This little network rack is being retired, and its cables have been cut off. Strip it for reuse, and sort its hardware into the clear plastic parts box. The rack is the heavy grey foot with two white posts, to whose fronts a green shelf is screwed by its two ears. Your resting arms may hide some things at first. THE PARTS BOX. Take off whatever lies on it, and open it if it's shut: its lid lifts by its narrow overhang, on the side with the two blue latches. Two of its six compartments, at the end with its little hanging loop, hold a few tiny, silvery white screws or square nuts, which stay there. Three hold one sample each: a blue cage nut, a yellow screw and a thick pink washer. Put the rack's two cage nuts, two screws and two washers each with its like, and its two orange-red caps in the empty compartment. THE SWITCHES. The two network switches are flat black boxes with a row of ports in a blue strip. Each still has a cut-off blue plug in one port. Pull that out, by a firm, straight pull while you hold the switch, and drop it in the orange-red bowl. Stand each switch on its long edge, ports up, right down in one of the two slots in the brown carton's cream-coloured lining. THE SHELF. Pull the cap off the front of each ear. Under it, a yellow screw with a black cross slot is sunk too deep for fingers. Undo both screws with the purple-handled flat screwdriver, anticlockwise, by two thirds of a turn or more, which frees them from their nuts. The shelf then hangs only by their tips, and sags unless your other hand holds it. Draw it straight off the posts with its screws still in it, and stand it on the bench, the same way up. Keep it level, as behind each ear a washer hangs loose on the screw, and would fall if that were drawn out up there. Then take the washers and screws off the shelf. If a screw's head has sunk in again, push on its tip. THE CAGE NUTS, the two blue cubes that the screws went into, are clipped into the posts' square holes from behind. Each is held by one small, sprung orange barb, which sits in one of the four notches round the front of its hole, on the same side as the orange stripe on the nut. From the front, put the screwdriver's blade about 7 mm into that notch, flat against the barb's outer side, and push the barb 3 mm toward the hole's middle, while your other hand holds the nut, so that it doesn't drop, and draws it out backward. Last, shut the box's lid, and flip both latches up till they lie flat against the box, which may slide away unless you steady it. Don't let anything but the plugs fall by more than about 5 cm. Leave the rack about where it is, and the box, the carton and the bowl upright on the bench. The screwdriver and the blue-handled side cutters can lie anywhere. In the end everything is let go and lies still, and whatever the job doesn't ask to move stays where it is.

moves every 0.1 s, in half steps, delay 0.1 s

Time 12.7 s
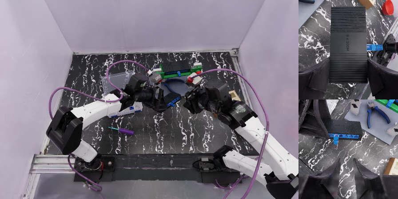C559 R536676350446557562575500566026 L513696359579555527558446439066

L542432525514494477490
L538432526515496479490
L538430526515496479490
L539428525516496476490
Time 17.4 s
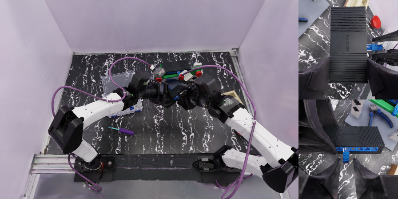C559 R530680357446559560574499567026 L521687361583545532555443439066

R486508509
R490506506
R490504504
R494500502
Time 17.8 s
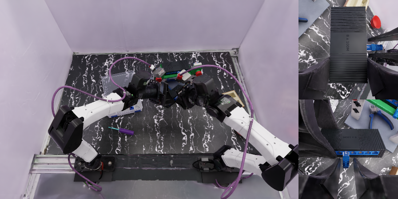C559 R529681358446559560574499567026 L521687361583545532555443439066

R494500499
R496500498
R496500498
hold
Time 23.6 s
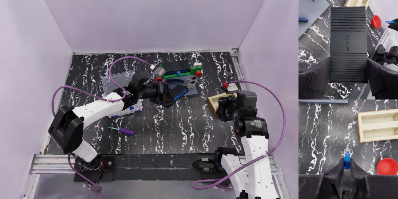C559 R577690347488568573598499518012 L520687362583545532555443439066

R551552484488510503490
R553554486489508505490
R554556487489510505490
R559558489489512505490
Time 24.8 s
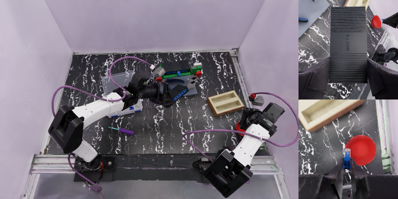C559 R609711340512578561598500481012 L520687362583545532555443439066

R531534497500508500490
R530536495499508503490
R518528498
R514526496499504503490
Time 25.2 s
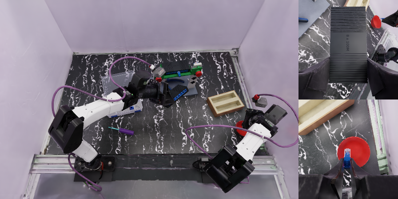C559 R614714340516578561597499476012 L520687362583545532555443439066

R510524496
R511522495500504500490
R510526494
R508526495497504502490
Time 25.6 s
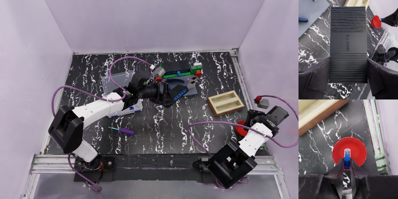C559 R617715340518578560596499473012 L520687362583545532555443439066

R510528494497504502490
R508524495
R503522493
R501516494
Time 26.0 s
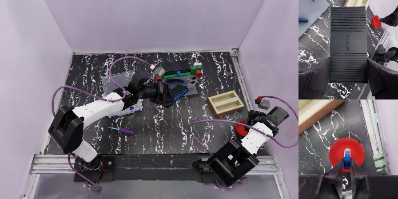C559 R619717339519578559596498472012 L520687362583545532555443439066

R497516495
R496516493
R496516493
R494516494
R494514494
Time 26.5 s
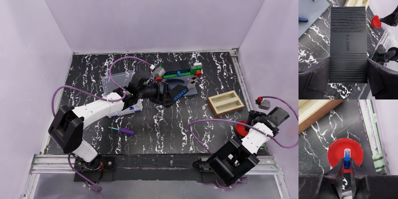C559 R619718339520578559596498471012 L520687362583545532555443439066

R494510499
hold
hold
hold
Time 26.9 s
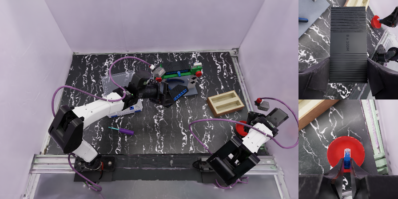C559 R619719338519579558596499471012 L520687362583545532555443439066

hold
R498498501501500502517
R498498501501500502517
R498500501501500502516
hold
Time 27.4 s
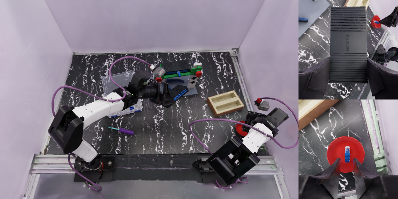C559 R619719339519579558596499471026 L520687362583545532555443439066

hold
hold
hold
R468468509504506514500
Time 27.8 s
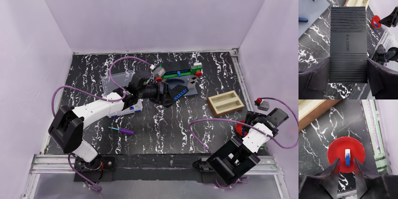C559 R619719339518579559596499471027 L520687362583545532555443439066

R434436516510512527500
R402410524513516539506
R382394534517520546506
R379418529514520548508
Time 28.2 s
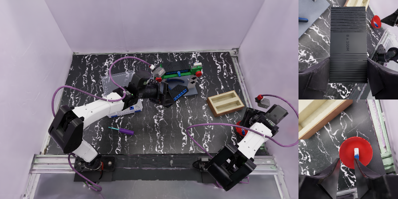C559 R612711342514577562595508469031 L520687362583545532555443439066

R384444519508522550500
R394460515504524547500
R430470509501522535500
R438466513502524529500
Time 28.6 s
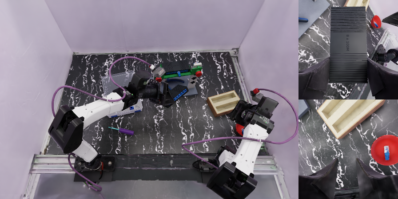C559 R595702346501574567590529466036 L520687362583545532555443439066

R440464517504526528500
R424456522507524529500
R445464518507520522500
R452458521507524522506
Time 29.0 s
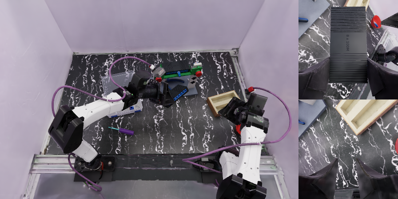C559 R583699348493573568583542463036 L520687362583545532555443439066

R451456527508528521506
R440452533509526522505
R431448537513526525500
R437442542515532528500
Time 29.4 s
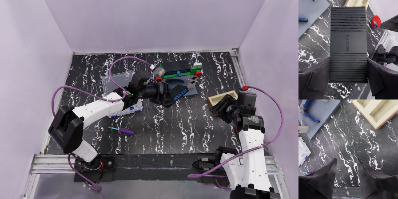C559 R572696350488572569577551461042 L520687362583545532555443439066

R438440544517532527500
R436436548518534529506
R437436550519534530506
R436436552519534530505
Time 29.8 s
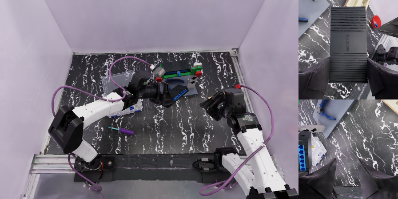C559 R560691353483568571567561458045 L520687362583545532555443439066

R460444545518532524500
R464442544519530523500
R469442541518528522500
R462442538520524520500
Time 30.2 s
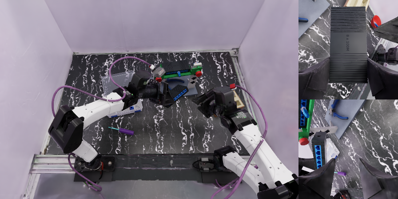C559 R551688357481564574556569455048 L520687362583545532555443439066

R464446537519522519500
R480452532516520514500
R485454528515520512500
R488452526515518512500
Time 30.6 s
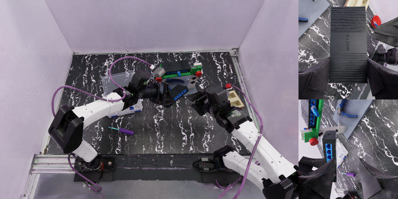C559 R545686359481561577549574454048 L520687362583545532555443439066

R486456523515516512500
R488458522514514510500
R491458520514512508500
R488458519514512508500
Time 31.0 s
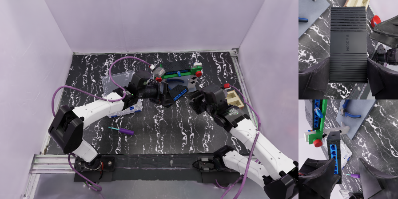C559 R542684361481560578545576453048 L520687362583545532555443439066

R488460519514512508500
R490460518514512508500
R496462517513510506500
R501464516512510504500
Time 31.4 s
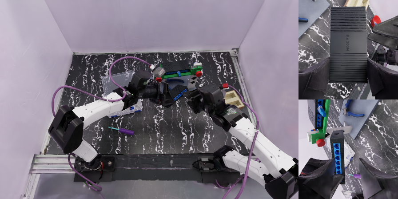C559 R540684362481559579543577453048 L520687362583545532555443439066

R501464513512510504500
R501466513511508502500
R501466513511508502500
R500470512509506504500
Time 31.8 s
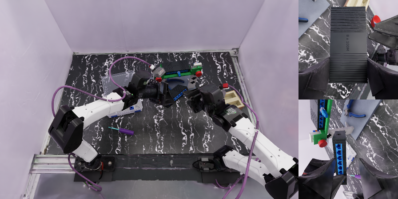C559 R540682362481557580541578454048 L520687362583545532555443439066

R503482508507506503500
R502496503
hold
hold
